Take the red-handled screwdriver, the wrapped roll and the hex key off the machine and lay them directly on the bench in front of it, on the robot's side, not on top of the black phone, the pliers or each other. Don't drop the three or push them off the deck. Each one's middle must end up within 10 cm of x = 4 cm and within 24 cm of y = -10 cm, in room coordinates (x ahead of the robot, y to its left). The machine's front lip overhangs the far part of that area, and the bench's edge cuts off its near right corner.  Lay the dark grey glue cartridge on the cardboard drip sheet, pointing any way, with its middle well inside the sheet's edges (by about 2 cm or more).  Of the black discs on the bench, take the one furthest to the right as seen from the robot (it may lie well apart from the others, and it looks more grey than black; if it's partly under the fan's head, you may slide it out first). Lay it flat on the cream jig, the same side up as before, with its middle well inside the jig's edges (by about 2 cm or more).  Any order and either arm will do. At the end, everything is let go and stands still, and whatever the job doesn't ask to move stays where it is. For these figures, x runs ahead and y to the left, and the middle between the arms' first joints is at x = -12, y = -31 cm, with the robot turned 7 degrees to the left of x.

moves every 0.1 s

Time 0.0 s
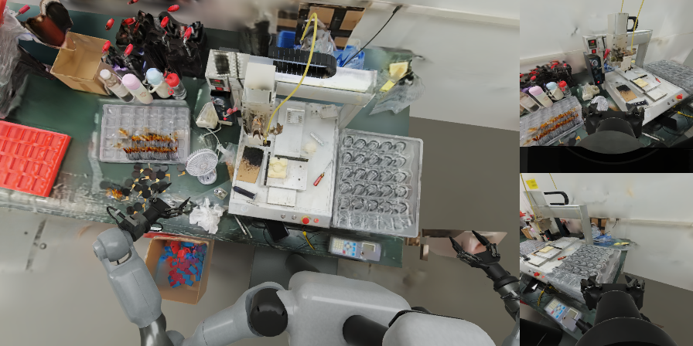C578 R681746249479558579597503524090e654710108 L426745285547559566581502441090e431716160

L492508503
L485515506500499500500
L480532510501495500473
L479544513502493501473e501503501
L477553514501492500481e499503505
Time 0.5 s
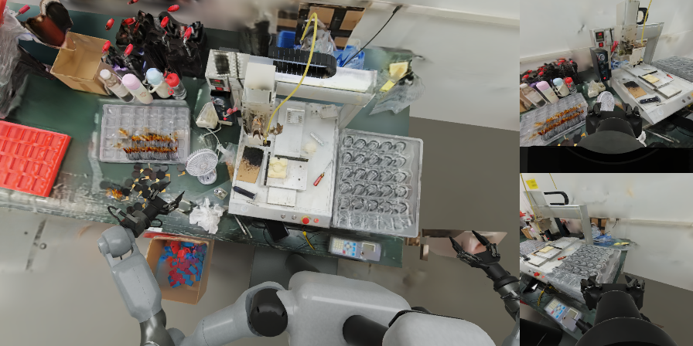C578 R681746249479558579597503524090e654710108 L419756290542557570584505446067e431717161

L473556516499490500495
L470555520497489500500
L468552522497490501500
L465550523496490501500
L463551521495489500500
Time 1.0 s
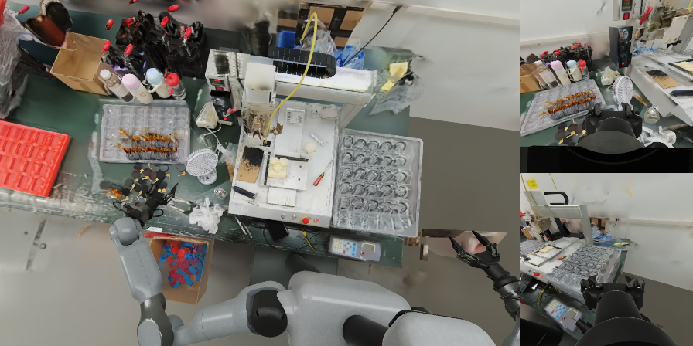C578 R681746249479558579597503524090e654710108 L403783300528560574592505461063e428720171

L465552522495489500500
L466554521494489501500
L479555520490489501500
L490554518488489501500
L510547516488492501500
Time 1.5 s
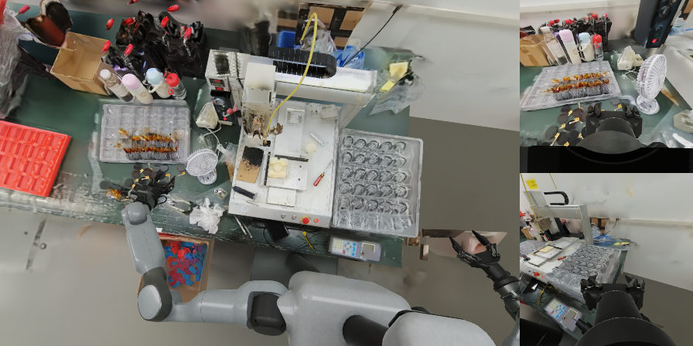C578 R681746249479558579597503524090e654710108 L391812311511573568598501482063e424723192

L522542514488494501500
L521529515493498500500
L514520515497500500500
L502511507
L500504502
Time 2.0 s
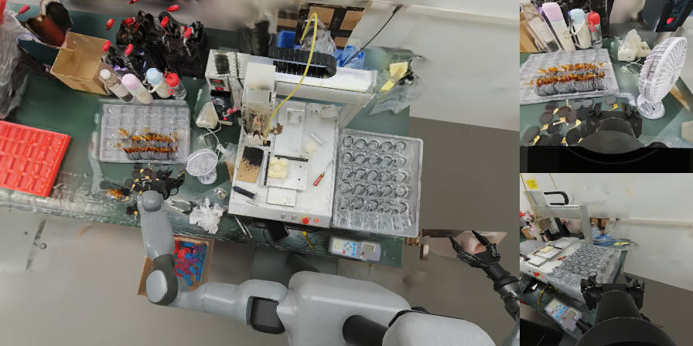C578 R681746249479558579597503524090e654710108 L397824317509579561599500486063e427729200

hold
hold
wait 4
L502507507
L503514514
L504517516
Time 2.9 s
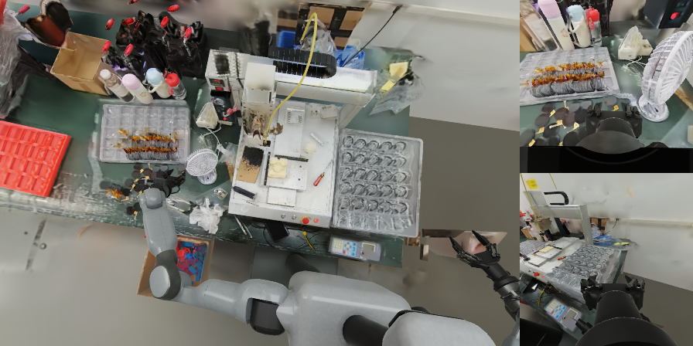C578 R681746249479558579597503524090e654710108 L397827319508579561599501486063e428731203

L501515514
L500511509
L500507504
L500505501
L500505501
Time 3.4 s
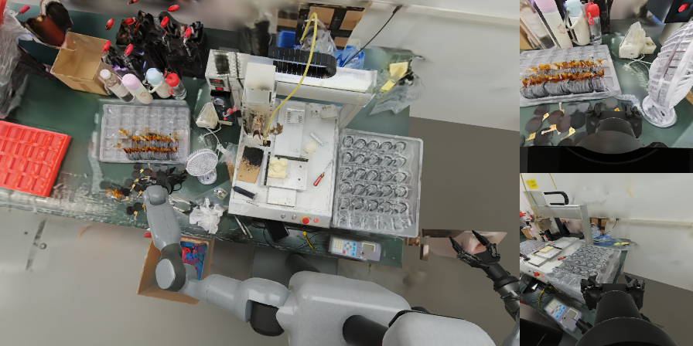C578 R681746249479558579597503524090e654710108 L398832323508579561599501486063e431736209

L500503501500501499460
L500501500500501499460
L499502499500500500460
L500502499500500500460
L500502499500500500460
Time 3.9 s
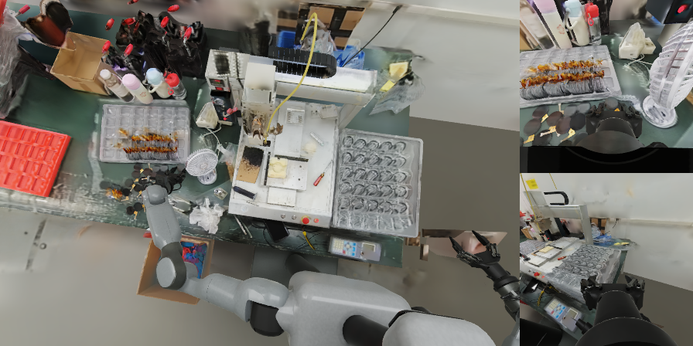C578 R681746249479558579597503524090e654710108 L398832324509578561599500485045e431736210

L500502498499500500460
L500491497
L500480495
L499473496
L499472496
